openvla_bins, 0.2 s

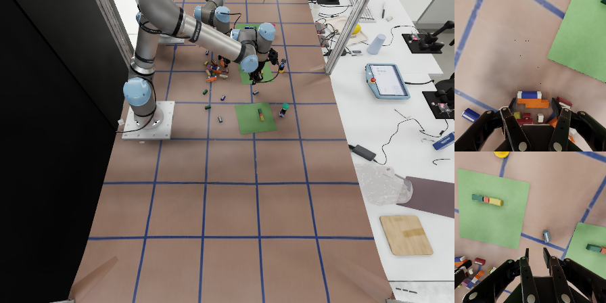R 143 -395 1294, -9 43 90, 34 86 -37, 34. L -26 -553 1445, 0 47 88, 49 77 -41, 75. Camera 1033, 0 -47 -88

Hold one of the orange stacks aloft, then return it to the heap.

109 98 129 126 132 191 99 128 128 128 128 129 128 177
